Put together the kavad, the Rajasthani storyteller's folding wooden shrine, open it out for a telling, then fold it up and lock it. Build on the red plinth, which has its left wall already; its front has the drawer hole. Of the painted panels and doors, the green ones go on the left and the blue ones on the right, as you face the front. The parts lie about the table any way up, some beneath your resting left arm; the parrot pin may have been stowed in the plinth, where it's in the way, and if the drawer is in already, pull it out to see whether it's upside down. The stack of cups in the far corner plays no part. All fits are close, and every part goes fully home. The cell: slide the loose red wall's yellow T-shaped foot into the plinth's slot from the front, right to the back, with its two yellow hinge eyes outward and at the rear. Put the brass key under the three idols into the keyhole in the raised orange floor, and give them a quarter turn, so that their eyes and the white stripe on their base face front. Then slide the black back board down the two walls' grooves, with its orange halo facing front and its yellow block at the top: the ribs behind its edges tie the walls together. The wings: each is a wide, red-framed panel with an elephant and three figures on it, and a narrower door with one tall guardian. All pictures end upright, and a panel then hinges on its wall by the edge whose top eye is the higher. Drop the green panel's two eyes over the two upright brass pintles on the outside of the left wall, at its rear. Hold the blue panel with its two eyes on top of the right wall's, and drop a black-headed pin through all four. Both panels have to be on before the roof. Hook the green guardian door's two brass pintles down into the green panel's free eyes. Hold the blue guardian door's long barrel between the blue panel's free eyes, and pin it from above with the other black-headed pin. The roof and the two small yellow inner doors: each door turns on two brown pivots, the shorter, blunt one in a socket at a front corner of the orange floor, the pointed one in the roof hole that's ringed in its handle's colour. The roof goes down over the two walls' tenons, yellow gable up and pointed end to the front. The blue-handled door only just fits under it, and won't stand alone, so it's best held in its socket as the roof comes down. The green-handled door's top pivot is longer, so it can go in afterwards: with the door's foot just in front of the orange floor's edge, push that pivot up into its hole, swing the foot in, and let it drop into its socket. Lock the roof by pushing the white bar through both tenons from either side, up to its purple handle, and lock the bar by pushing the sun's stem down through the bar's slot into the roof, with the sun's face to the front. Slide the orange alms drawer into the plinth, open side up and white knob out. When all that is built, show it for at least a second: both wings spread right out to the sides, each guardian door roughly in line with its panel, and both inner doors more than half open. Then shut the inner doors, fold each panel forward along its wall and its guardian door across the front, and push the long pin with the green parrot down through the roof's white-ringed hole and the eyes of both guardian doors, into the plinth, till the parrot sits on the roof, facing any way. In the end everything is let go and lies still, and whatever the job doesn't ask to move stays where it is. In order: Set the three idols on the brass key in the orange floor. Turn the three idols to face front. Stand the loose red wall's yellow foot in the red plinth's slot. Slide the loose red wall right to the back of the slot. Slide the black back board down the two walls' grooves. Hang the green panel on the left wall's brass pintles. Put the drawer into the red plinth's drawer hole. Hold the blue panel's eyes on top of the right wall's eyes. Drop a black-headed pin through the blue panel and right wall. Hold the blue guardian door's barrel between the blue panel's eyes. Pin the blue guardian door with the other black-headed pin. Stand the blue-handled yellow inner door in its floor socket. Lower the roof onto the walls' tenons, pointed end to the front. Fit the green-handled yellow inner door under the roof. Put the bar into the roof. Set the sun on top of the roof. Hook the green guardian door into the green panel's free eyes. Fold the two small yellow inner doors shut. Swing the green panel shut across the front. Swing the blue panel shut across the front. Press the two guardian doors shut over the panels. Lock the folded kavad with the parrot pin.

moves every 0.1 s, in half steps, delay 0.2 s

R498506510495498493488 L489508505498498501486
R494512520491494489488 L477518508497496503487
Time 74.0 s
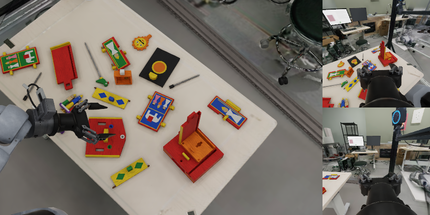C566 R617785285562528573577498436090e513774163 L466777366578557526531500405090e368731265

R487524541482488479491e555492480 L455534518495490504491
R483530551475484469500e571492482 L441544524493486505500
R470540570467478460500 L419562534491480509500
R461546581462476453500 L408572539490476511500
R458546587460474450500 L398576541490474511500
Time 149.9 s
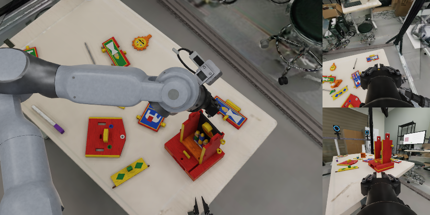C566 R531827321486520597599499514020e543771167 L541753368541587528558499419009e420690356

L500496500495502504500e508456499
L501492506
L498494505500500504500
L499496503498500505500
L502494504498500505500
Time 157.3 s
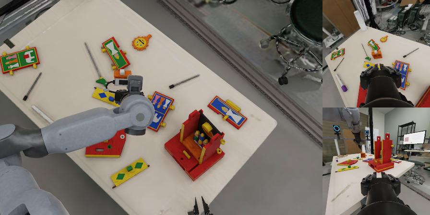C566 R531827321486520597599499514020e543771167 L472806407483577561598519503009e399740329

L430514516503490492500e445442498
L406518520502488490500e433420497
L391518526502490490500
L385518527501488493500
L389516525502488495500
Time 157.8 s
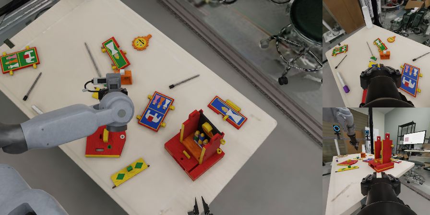C566 R531827321486520597599499514020e543771167 L454809412486578562599510511009e389729327

L405514523503492497500
L416512518501492497500
L420510518501492497500
L418510521503492497500
L398514521502492495500
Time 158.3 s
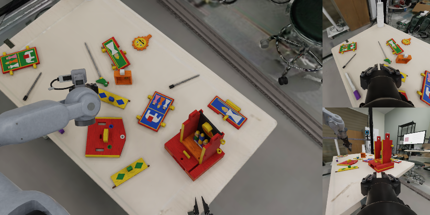C566 R531827321486520597599499514020e543771167 L432813418485577562598505518009e378717321

L383514523502490495500
L370512527503488497500
L372512526501490497500
L369512525502490499500
L369512525502490499500
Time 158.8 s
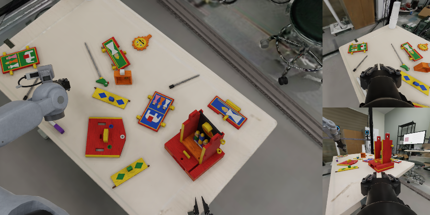C566 R531827321486520597599499514020e543771167 L405816424484577562597500524009e372716312

L369514521500492500519
L367514522500492500519
L378518521500492500513
L389520521501492502500
L420524522
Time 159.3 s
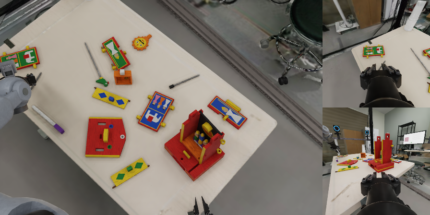C566 R531827321486520597599499514020e543771167 L375820429482577561595499530027e370717309

L445526524498496501500
L470524522
L485520520
L496514511
L500504504
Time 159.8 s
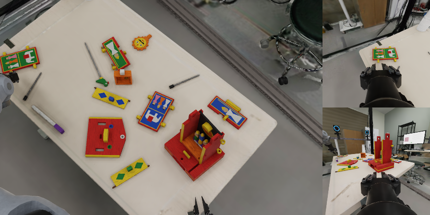C566 R531827321486520597599499514020e543771167 L362826434479577560594500533027e373719313

hold
hold
L502498504
hold
hold
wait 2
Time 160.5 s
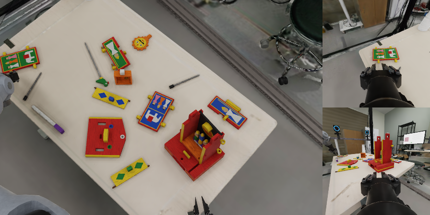C566 R531827321486520597599499514020e543771167 L362827435479577560594500533027e375721315

L500510509
L497520517
L494524520
L492524521
L493522518
L491520515
L492516508
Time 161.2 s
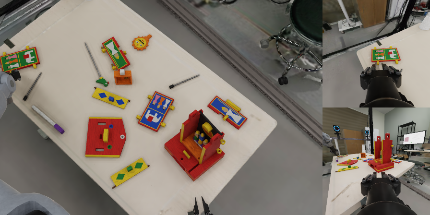C566 R531827321486520597599499514020e543771167 L361832440480577560595500532027e379725318

L493512505
L499508503
L500504500
L499502498500500500472
L499502498500500500472
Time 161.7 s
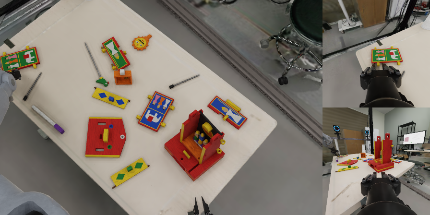C566 R531827321486520597599499514020e543771167 L361834442479577560595500533027e382728320

L499502498500500500483
L499502498500500500491
L499502498500500500491
L499502498500500500491
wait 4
L499488498
L499474498
L510462502502504499491
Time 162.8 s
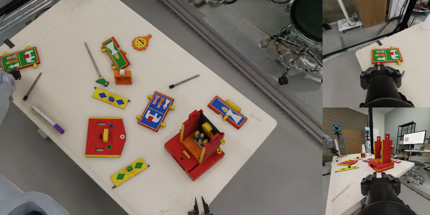C566 R531827321486520597599499514020e543771167 L360834441479577560595500533010e381727320

L520456506504508500491
L541462499504520500491
L562468497504530500491
L585468489506542504491
L600468484509550505491
